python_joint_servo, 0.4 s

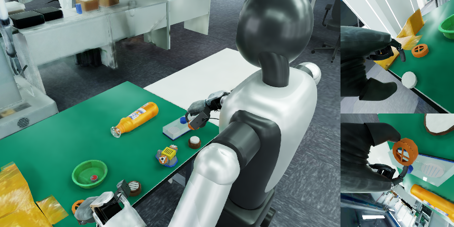R joints -26 -31 40 -97 39 36 25, 403 -212 85, 8 -3 -100, 97 22 7, 55, tips 45 110 112, 39 154 137, 23 110 67, 1 114 69, -21 114 67. L joints -2 34 -7 -99 -46 -39 19, 358 398 63, 0 0 -100, -90 -44 0, 57, tips 72 -100 127, 72 -142 140, 47 -101 73, 25 -111 71, 5 -114 70. Camera -179 653 886, 53 -62 -58, -76 -65 0
right.servo_j([-0.447, -0.547, 0.700, -1.699, 0.675, 0.628, 0.441])
right.gripper.move(0.055)
right.move_thumb(0.045, 0.110, 0.112)
right.move_index(0.039, 0.154, 0.137)
right.move_middle(0.023, 0.110, 0.067)
right.move_ring(0.001, 0.114, 0.069)
right.move_little(-0.021, 0.114, 0.067)
left.servo_j([-0.036, 0.599, -0.115, -1.722, -0.807, -0.685, 0.338])
left.gripper.move(0.057)
left.move_thumb(0.072, -0.100, 0.127)
left.move_index(0.072, -0.142, 0.140)
left.move_middle(0.047, -0.101, 0.073)
left.move_ring(0.025, -0.111, 0.071)
left.move_little(0.005, -0.114, 0.070)

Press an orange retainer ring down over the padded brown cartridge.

right.servo_j([-0.466, -0.548, 0.868, -1.796, 0.607, 0.628, 0.499])
right.gripper.move(0.051)
left.gripper.move(0.060)
left.move_thumb(0.072, -0.101, 0.127)
